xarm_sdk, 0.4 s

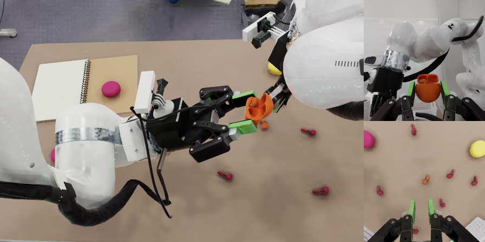R 481 -101 126, 16 17 -97, 72 -69 0, 28. L 352 -31 250, -9 -89 45, -99 10 1, 49. Camera -12 18 694, 61 10 -78, 7 -99 -8
right.set_servo_cartesian([480.7, -101.1, 125.8, -179.8, -13.8, 46.0])
right.set_gripper_position(285)
left.set_servo_cartesian([351.9, -31.0, 250.3, 0.9, -63.2, 83.4])
left.set_gripper_position(508)

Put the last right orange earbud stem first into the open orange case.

right.set_servo_cartesian([509.3, -88.4, 54.0, -179.5, -26.3, 33.5])
right.set_gripper_position(288)
left.set_servo_cartesian([351.8, -31.1, 250.3, 0.9, -63.2, 83.3])
left.set_gripper_position(93)
